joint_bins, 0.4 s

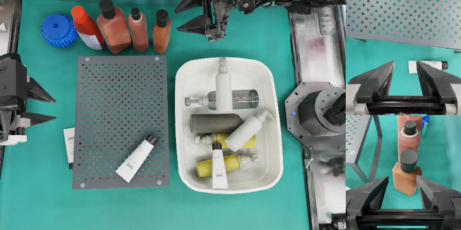R joints -46 6 32 -93 -41 63, 222 -58 153, -5 86 -50, 100 7 3, 45. L joints -12 -44 54 10 50 -25, -19 236 179, 4 -51 -86, -99 -14 4, 33. Camera -127 -8 691, 18 -5 -98, 0 -100 5

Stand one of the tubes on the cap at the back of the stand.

147 94 160 166 171 114 177 90 156 136 139 110 94 125
